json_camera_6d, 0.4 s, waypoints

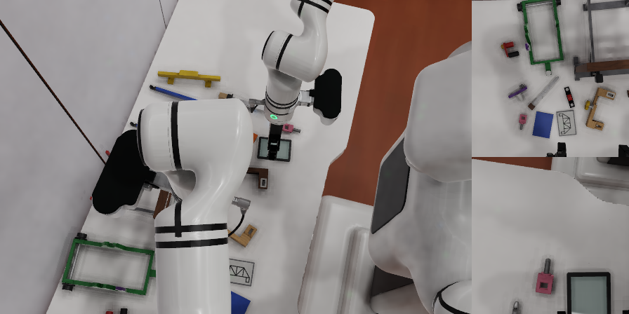R 80 -34 989, 0 37 93, -11 92 -37, 62. L -39 104 677, 0 37 93, 30 -89 36, 62. Camera 949, 0 -37 -93
{"right": {"position": [0.080, -0.034, 0.989], "rotation": [0.994, 0.104, -0.038, -0.111, 0.923, -0.367], "gripper": 0.062}, "left": {"position": [-0.039, 0.104, 0.677], "rotation": [-0.954, -0.278, 0.113, 0.300, -0.885, 0.356], "gripper": 0.062}}

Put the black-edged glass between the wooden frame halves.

{"right": {"position": [0.086, -0.022, 1.014], "rotation": [0.993, 0.110, -0.040, -0.117, 0.922, -0.369], "gripper": 0.062}, "left": {"position": [-0.039, 0.104, 0.677], "rotation": [-0.954, -0.278, 0.112, 0.300, -0.885, 0.357], "gripper": 0.062}}
